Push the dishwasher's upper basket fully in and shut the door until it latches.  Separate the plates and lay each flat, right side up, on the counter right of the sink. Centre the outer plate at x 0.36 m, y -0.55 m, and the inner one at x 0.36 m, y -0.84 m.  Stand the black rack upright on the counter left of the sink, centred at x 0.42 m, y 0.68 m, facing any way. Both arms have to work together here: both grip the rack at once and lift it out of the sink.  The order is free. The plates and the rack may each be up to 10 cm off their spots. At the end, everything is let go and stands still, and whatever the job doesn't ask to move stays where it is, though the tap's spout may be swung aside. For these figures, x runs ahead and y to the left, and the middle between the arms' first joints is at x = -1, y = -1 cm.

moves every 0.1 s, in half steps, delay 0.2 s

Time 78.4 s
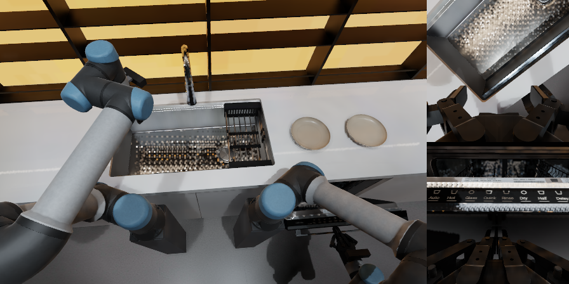C560 R644792298493536593600499508001 L420678378498600499581501441085

R496486537
R494486536
R496488537499500501499
R496488537
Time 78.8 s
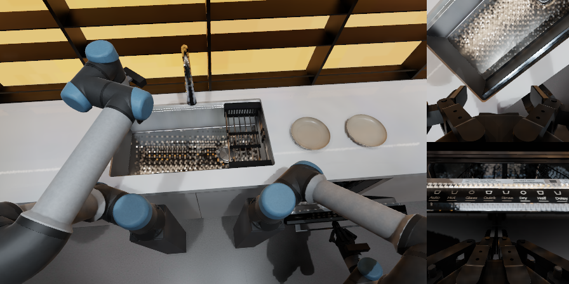C560 R644790303493536593600500508001 L420678378498600499581501441085

R494488538
R494488538
R494488538
R494488538
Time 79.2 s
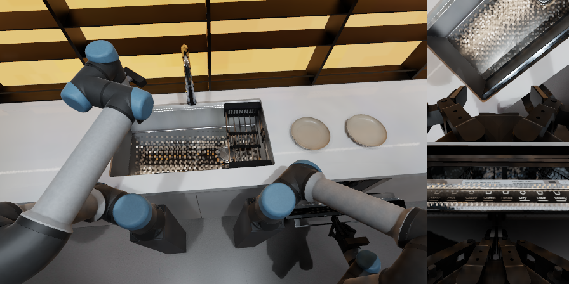C560 R643788308493537592600500508001 L420678378498600499581501441085

R494488538
R494490536499500501499
R494490536
R494490536
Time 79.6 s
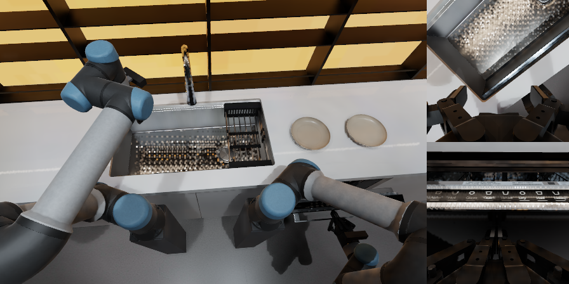C560 R643786314493538592600500508001 L420678378498600499581501441085

R494490538
R494492538
R494492538
R494492538
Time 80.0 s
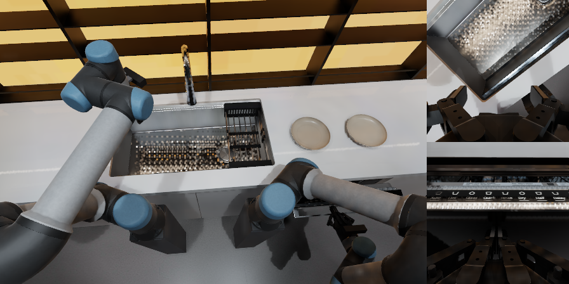C560 R642784320493538592600500508001 L420678378498600499581501441085

R493490537499500501499
R494492536
R494492533
R494494530
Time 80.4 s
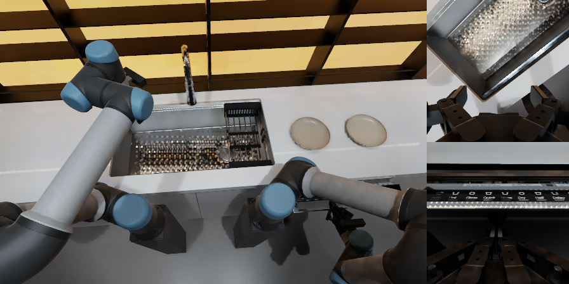C560 R642783325493539592600500508001 L420678378498600499581501441085

R494496527
R495496526
R497496524
R495496523
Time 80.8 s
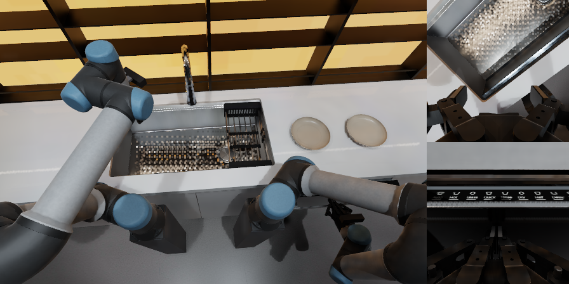C560 R641782330493539592600500508001 L420678378498600499581501441085

R495498520500500500499
R494498519
R495498517
R495498517
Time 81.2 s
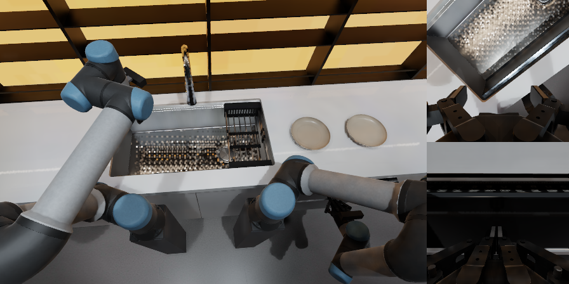C560 R641781333493539592600499508001 L420678378498600499581501441085

R496498516
R495498514
R495498514
R496498513
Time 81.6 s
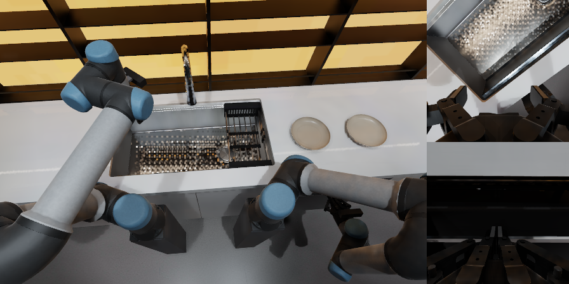C560 R641781334493539592600499508001 L420678378498600499581501441085

R496498513
R495498512499498501499
R495498512
R496498510
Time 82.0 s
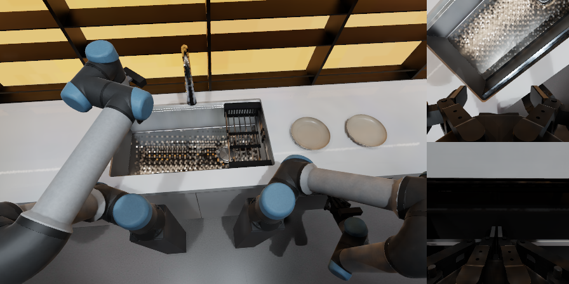C560 R641781336493540592600499508001 L420678378498600499581501441085

R496498510
R495498512
R495498512
R495498512
